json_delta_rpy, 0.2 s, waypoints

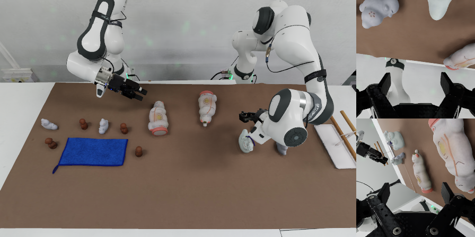R 389 -178 177, 17 88 -44, -37 -36 -86, 84. L 459 320 149, -78 -2 -62, 10 -99 -10, 81. Camera 1036 -40 875, -59 2 -80, 1 100 2

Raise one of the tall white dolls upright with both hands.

{"right": {"position": {"x": -5.3, "y": 44.3, "z": 4.0}, "rotation": {"roll": -0.2, "pitch": -6.3, "yaw": 5.2}, "grip": 0.97}, "left": {"position": {"x": -15.6, "y": -36.7, "z": -1.8}, "rotation": {"roll": -1.3, "pitch": -2.0, "yaw": -2.2}}}
